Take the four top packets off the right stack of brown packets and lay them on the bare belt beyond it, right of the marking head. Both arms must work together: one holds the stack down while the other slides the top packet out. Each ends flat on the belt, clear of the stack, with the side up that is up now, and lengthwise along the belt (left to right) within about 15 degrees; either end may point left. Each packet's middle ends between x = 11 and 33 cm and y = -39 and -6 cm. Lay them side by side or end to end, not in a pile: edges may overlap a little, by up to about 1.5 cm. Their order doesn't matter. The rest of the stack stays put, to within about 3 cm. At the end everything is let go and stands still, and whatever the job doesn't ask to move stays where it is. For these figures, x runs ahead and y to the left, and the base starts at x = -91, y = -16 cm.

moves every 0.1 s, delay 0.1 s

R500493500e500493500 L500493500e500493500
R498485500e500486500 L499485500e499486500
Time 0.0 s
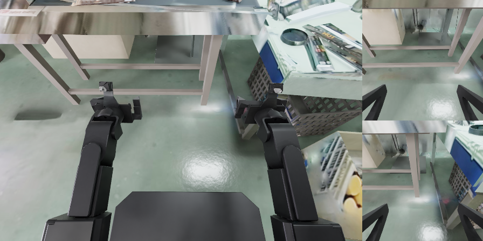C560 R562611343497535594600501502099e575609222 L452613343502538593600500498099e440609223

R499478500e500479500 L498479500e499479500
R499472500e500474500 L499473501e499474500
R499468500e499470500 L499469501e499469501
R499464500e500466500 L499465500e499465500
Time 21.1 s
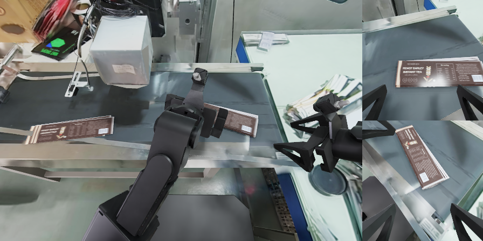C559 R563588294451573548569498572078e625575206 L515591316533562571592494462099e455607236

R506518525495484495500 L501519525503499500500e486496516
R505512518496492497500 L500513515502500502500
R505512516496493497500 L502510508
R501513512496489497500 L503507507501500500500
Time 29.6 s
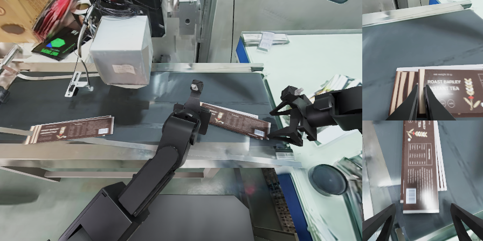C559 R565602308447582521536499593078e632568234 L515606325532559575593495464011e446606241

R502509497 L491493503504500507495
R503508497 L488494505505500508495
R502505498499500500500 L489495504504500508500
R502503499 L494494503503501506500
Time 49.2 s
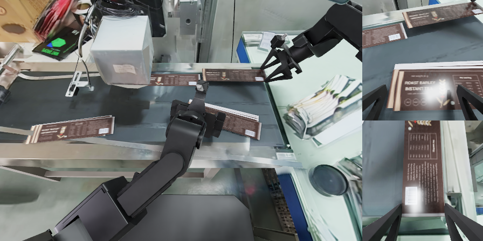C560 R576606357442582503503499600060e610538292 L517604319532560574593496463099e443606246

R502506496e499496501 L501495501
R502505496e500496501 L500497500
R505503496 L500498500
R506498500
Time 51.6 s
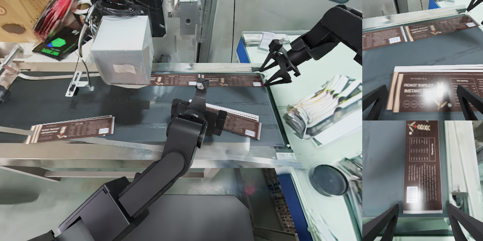C560 R577608356444583501503500600069e611537292 L518602320532558575593495464099e444606246

R495482487501502501510e523499482 L496504500
R497489471501503497510 L497504500
R494497463500503502506 L496504500
R493503460499502500500 L496504500
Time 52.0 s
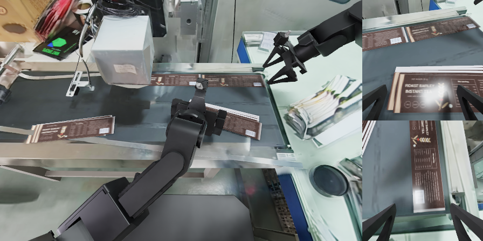C560 R576602350444583505510500600077e619537284 L518602320532558575593494464099e444606246

R485496462501502501500 L495505500
R485498459500499500500 L495506500
R486504454498500500500 L494506500
R484502456499502501500 L494507500
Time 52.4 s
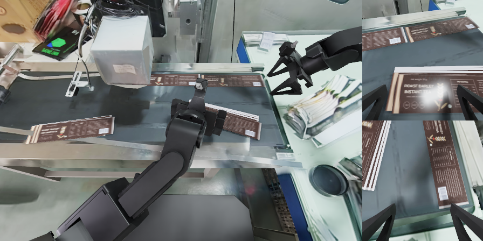C560 R574600339445582512519499598078e630538271 L518602320533557575593494464099e444606245

R485500456500500501500 L494507500499499501500
R486501456499501501500 L494507500
R484499457499502501500 L494507500
R485498457499501501500 L494506501
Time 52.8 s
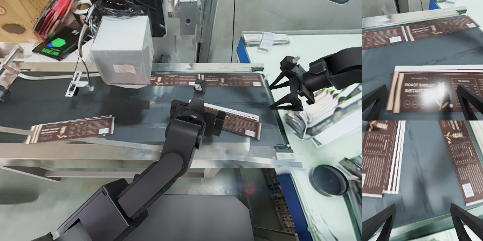C560 R572601326446583516527498596078e636537259 L517603320533557575593494464099e444606245

R484498457499501502500 L494506501
R485498459500502501500 L494507500
R486499461499501501500 L494507500
R488498471 L494507500
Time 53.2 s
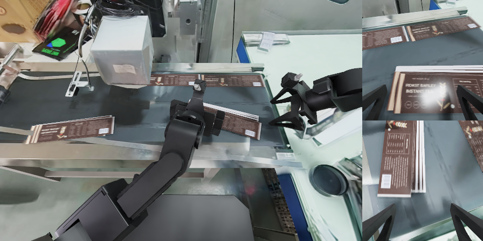C560 R568602312447583520533499594078e641535250 L517603320533557575593494465099e443606245

R490499478500499502500 L494506501
R492500481500501501500 L495506501
R493501479 L495505501
R492500482499500501500 L495505500
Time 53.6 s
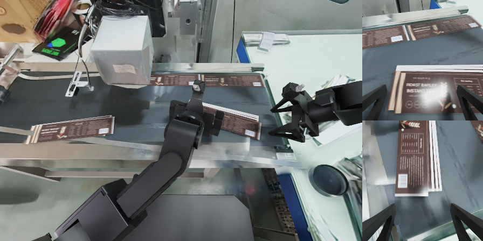C560 R566602306447582521536499593078e642533246 L517604320532557575593494465099e443606244

R493500488 L495505500
R495502490 L496505500
R496505495 L498506500
R496508494 L499507500
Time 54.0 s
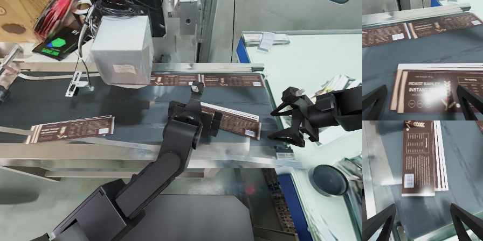C560 R566603303447582522537499593078e643533245 L516605320532558575593494465099e442606244

R496507495 L499506500
R497505495 L499505499
R497503496 L499505499
R497503496 L499504499
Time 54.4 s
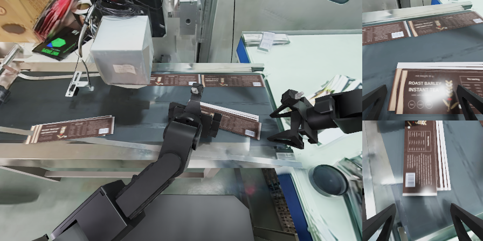C560 R565604303447582521536499593078e643533244 L516607320532558575593494465099e442606244

R497503496 L498503499
R497503496
R497501497
R497500498
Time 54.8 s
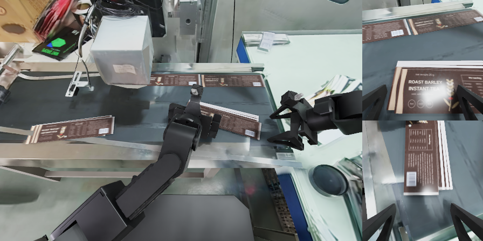C560 R565604302447582521536499593078e643534244 L515608320532558575594494465099e441606243

R497500499
R498500500
hold
hold
